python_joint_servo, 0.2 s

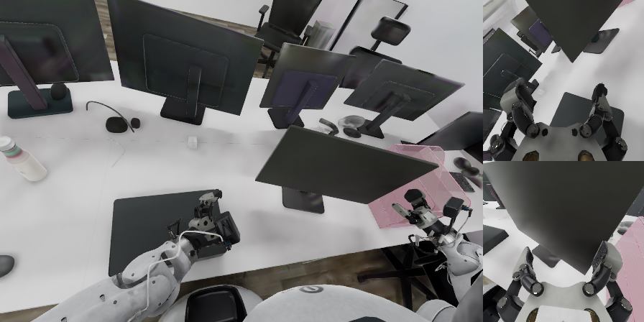R joints -137 -41 149 -88 -31 -57 -6, 328 -569 305, 93 37 -6, 38 -93 1, 117. L joints 61 -24 -24 -132 77 15 -3, 347 55 253, 63 -76 -16, -70 -46 -55, 112. Camera 151 197 807, 52 -31 -80, -17 -95 26
right.servo_j([-2.393, -0.717, 2.592, -1.544, -0.548, -0.998, -0.105])
right.gripper.move(0.117)
left.servo_j([1.057, -0.413, -0.427, -2.297, 1.351, 0.262, -0.061])
left.gripper.move(0.112)

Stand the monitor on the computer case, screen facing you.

right.servo_j([-2.496, -0.632, 2.555, -1.443, -0.627, -1.001, -0.356])
left.servo_j([0.996, -0.534, -0.459, -2.210, 1.262, 0.185, -0.033])
left.gripper.move(0.111)
